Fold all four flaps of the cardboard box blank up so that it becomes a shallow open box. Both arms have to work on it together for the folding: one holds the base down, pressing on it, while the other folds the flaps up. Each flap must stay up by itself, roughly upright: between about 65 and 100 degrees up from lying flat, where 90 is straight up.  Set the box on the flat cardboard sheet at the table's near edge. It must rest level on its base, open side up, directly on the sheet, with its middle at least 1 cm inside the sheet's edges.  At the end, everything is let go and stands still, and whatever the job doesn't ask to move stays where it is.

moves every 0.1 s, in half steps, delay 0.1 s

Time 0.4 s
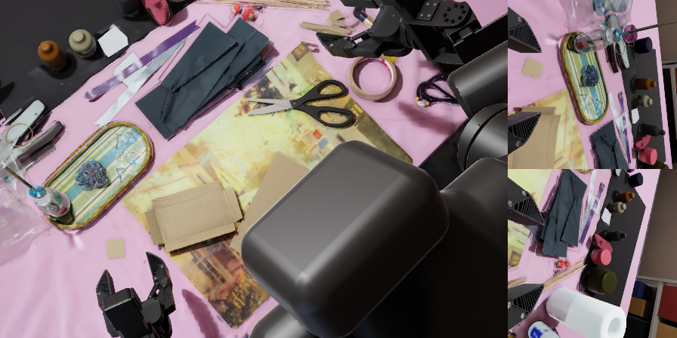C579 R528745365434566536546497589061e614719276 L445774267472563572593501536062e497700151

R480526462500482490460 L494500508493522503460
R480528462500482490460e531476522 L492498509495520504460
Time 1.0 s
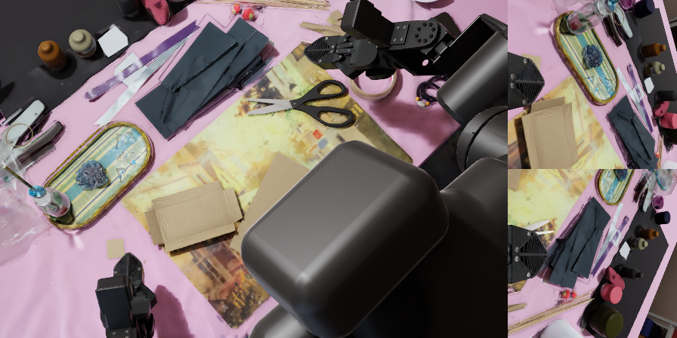C579 R521753352435573522525493597000e622713284 L446775269489570571599505510000e479700150

R479526464500480490500 L492502509494520505500
R480524466501480491500 L493504507492522504500
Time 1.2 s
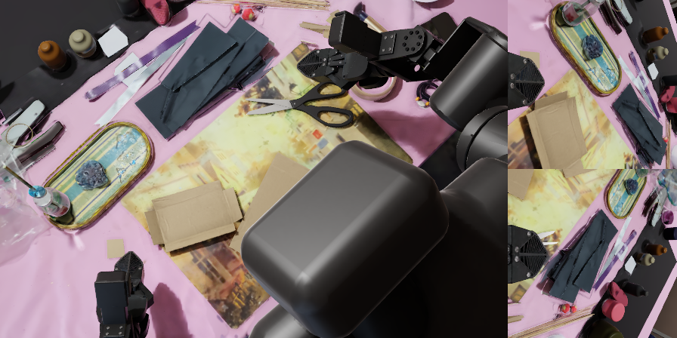C579 R518756347436576516516493598000e624712288 L445776270494572570600507502000e474700151

R473532455501476488500 L501508508489530502500
R479524464500482490500 L494504508492520504500
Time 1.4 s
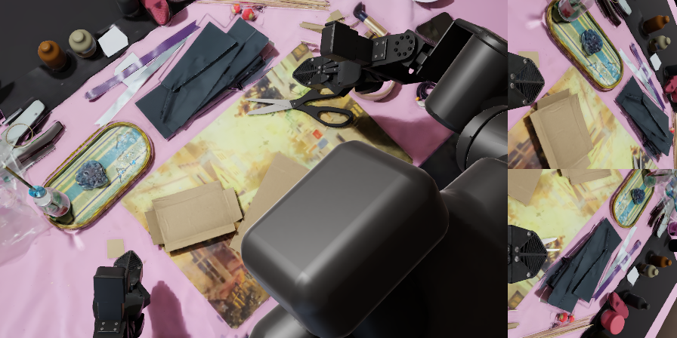C579 R516759343438578511508492599000e624711292 L445777270501575567599507491000e468699152

R478522465501480491500 L494504508493520503500
R472530456502474487500 L500508507489530502500
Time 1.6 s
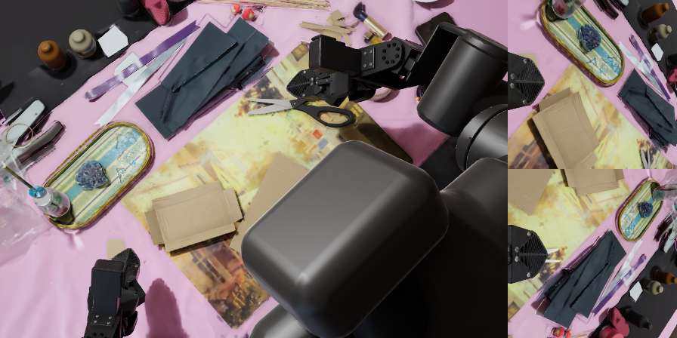C579 R514761339440580507501492600000e623710298 L446777271505576565598507484000e461699154

R480524466501482491500 L493504507492520504500
R477520467501480491500 L496504509494520505500
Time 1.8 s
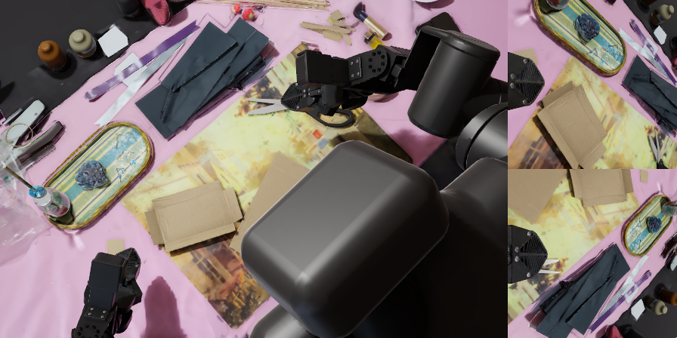C579 R511764335443582503493492599000e622710303 L444778271509578562597508475000e456698155

R473532455501474488500 L503508507489530502500
R477522467501482491500 L494504508493522503500
